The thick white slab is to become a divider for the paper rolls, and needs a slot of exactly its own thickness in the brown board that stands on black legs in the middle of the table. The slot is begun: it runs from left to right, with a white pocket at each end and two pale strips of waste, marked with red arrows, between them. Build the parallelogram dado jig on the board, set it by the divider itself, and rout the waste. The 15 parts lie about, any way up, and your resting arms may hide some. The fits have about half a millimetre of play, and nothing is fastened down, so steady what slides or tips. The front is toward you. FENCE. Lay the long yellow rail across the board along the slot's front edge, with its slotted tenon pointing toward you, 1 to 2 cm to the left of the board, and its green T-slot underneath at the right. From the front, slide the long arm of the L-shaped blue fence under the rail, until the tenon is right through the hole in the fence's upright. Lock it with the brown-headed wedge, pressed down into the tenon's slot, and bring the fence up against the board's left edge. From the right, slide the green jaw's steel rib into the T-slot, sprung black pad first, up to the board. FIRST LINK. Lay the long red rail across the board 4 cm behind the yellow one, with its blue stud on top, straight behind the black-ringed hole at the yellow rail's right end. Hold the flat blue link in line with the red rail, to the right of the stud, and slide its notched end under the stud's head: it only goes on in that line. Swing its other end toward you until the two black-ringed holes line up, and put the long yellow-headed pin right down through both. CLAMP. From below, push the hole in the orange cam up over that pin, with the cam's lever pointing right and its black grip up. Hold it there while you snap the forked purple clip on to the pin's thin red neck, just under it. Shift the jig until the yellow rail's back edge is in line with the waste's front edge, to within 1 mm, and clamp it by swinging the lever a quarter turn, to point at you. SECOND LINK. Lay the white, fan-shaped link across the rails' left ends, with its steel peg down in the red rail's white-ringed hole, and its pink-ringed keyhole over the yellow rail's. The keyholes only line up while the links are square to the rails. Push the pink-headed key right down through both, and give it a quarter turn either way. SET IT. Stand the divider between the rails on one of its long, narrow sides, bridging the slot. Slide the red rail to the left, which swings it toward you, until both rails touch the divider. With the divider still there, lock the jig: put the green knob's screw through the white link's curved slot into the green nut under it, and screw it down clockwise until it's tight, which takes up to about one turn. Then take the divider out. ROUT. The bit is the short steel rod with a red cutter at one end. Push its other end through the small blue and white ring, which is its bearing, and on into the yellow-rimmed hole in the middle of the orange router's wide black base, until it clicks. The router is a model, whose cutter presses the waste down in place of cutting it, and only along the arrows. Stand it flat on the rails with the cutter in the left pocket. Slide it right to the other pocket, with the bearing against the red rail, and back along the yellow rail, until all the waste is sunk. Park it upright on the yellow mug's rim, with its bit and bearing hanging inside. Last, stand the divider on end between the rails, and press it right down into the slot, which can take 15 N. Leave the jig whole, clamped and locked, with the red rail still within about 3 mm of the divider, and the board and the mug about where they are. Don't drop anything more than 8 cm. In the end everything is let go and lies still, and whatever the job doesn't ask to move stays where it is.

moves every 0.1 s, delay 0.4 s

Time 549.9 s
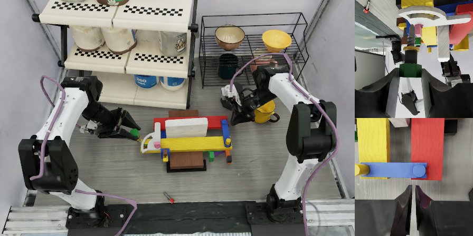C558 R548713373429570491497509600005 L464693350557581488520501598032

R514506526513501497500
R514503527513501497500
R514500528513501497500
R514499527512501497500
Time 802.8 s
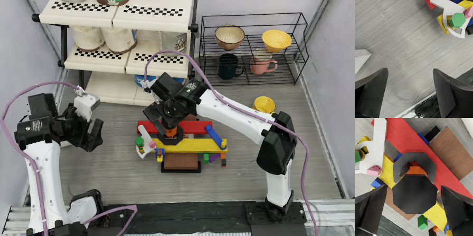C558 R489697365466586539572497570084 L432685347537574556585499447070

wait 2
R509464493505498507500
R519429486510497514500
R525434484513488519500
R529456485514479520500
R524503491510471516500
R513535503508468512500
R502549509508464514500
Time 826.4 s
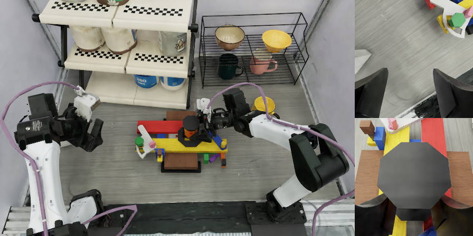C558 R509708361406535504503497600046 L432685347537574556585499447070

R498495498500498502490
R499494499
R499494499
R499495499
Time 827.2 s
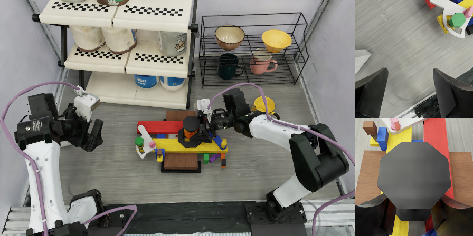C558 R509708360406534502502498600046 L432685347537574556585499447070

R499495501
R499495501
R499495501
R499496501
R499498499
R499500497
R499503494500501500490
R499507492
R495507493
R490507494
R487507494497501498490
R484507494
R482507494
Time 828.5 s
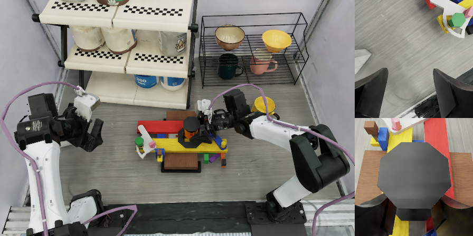C558 R509708360406533503502497600046 L432685347537574556585499447070

R480507494
R484508494497499499490
R485508494496499499490
R485508494495499499490
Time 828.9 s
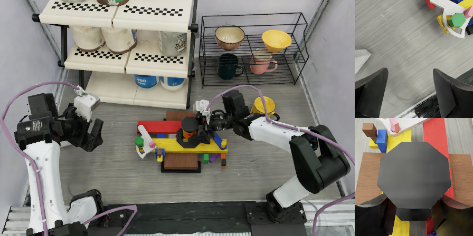C558 R507708360406534504503496600046 L432685347537574556585499447070

R484509494495499499490
R483509495496500499490
R482508494496499499490
R483508494497499498490
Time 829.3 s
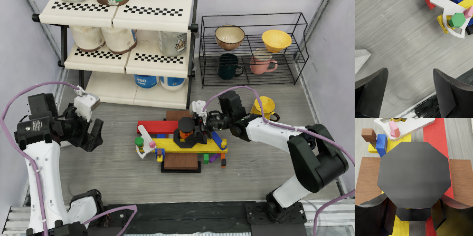C558 R504708360406533505503495600046 L432685347537574556585499447070

R486509494496499498490
R490509494496500498490
R492509494496500498490
R492509494496500498490
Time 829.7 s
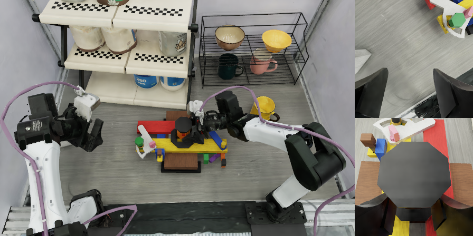C558 R502708360406533504503495600046 L432685347537574556585499447070

R493509494496500498490
R493509494496500498490
R495509494496499499490
R497508494497499499490
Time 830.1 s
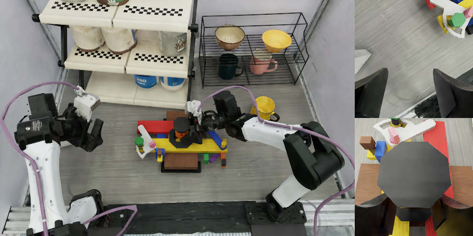C558 R500708360406533504503495600046 L432685347537574556585499447070

R500508494497499498490
R501508494497499498490
R502508494497499498490
R503508494497499498490
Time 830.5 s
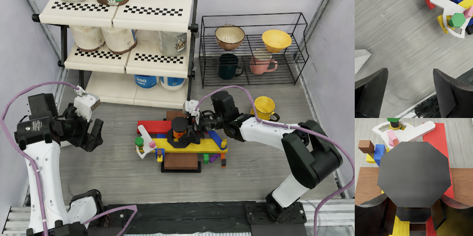C558 R499708360406533505504496600046 L432685347537574556585499447070

R503508494497499498490
R503508494497499498490
R503508495497499498490
R503508494497499498490
R503508494497499498490
R502510496497499499490
R501511497496499499490
R498511497497499499490
R495510496497498499490
R494510496
R493510496498499498490
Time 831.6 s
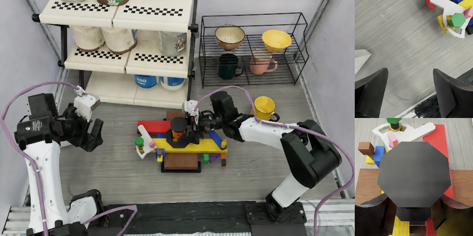C558 R498708360406532505504496600046 L432685347537574556585499447070

R493510496498499498490
R493510496498500497490
R493510496498500497490
R493511497498500497490
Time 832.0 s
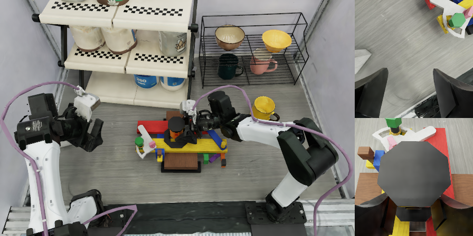C558 R495708360405531503503497600046 L432685347537574556585499447070

R496511496497500497490
R495511496497500497490
R495511496498501497490
R496511496498501497490
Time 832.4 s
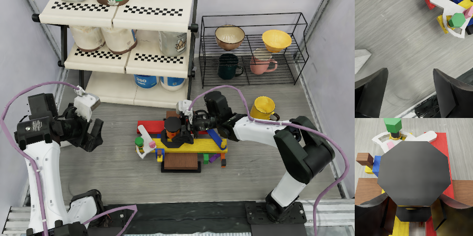C558 R493708360405531503502497600046 L432685347537574556585499447070

R499511496498501497490
R501511496497500497490
R502511496497500497490
R502511496498500497490
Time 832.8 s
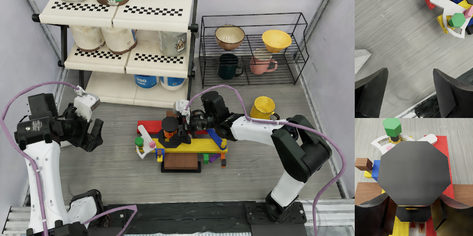C558 R490708360405531503502497600046 L432685347537574556585499447070

R502511496498500497490
R502511496498500497490
R502511496498500497490
R502511496498500497490
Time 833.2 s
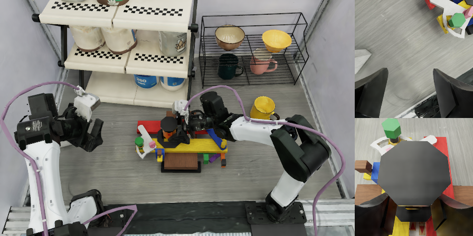C558 R490708360405531503503497600046 L432685347537574556585499447070

R502511496498500497490
R502511496498500497490
R502511496498500497490
R502511496498500497490
R502511496498500497490
R503507499498500498490
R505504503498501498490
R504500504498501499490
R504497504
R504492504499501500490
R504486504
R504482504
R505479504
R505476504
R505472504
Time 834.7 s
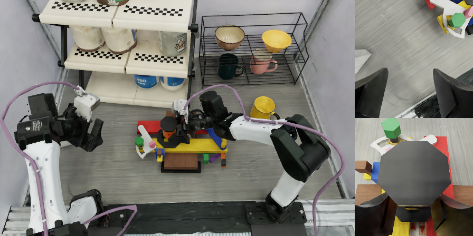C558 R490708360405532503503498600046 L432685347537574556585499447070

R505469504502500503490
R505466504503500504490
R505461503504500505490
R505456503505500505490
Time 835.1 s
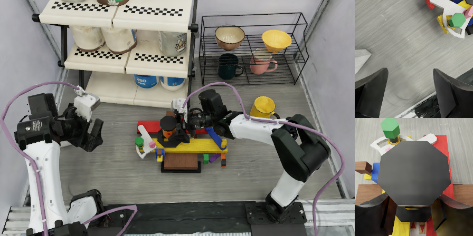C558 R490708361406534503503500600046 L432685347537574556585499447070

R512438503507500507490
R519422503509499509490
R517428503509499509490
R529443505507501508490
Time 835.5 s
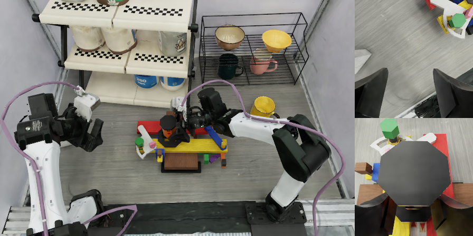C558 R490707361407536503504502600046 L432685347537574556585499447070

R540465518509507506490
R542479525510510503490
R550486529511512502490
R552488526512512502490
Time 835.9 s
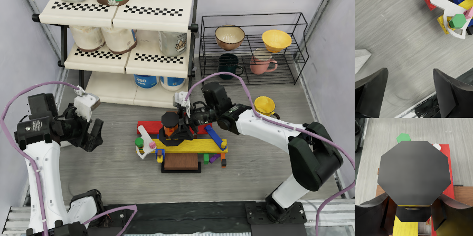C558 R492695356406533497499504600046 L432685347537574556585499447070

R548489524513510502490
R551489524513511501490
R552489523513510501490
R548490521513509501490
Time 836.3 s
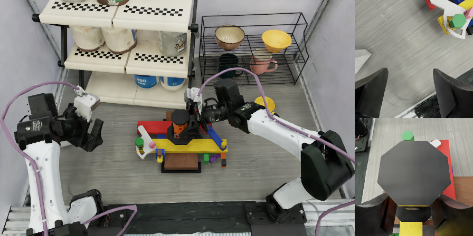C558 R501692356405532499502508600046 L432685347537574556585499447070

R551493520513509500490
R552494518512509500490
R548495516512508499490
R552494515512508499490
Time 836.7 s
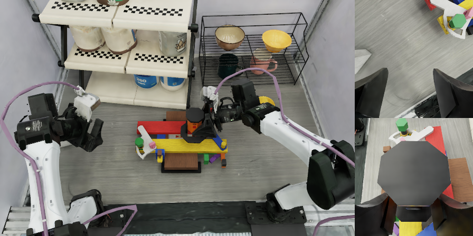C558 R513692358406533505509510599046 L432685347537574556585499447070

R551493512512507499490
R549492512512507499490
R546489512513507499490
R539486511515505499490
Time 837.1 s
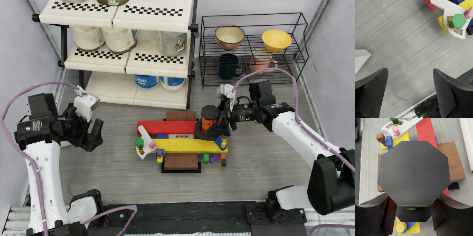C558 R525692360406533511515510598046 L432685347537574556585499447070

R535483511515504499490
R532481513515504499490
R527483513515503499490
R524486512513503499490
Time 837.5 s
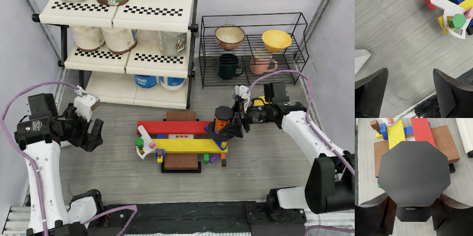C558 R536694360407534516521513597046 L432685347537574556585499447070

R523489512512503499490
R523489513511504499490
R524488514512504499490
R524488513512504499490
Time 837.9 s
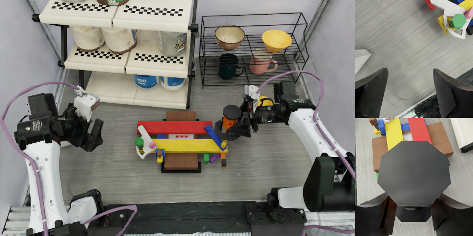C558 R542693361407533518522509597046 L432685347537574556585499447070

R522488513511504499490
R519489512511504499490
R516489512511503499490
R515489512511503500490
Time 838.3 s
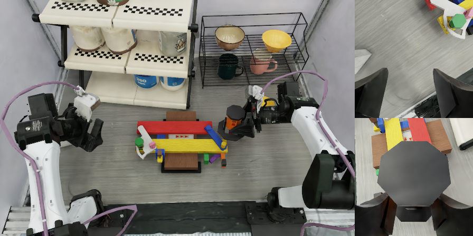C558 R545693361408533519523509597046 L432685347537574556585499447070

R515488513511504500490
R514488513510504500490
R512489512510503499490
R507491508508501499490
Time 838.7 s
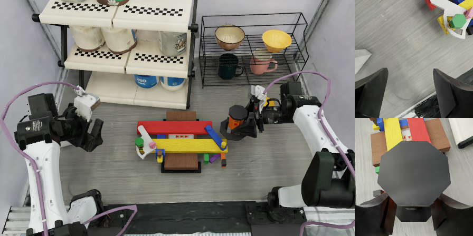C558 R546693361408533519523508597046 L432685347537574556585499447070

R503495504505500499490
R501498501
hold
hold
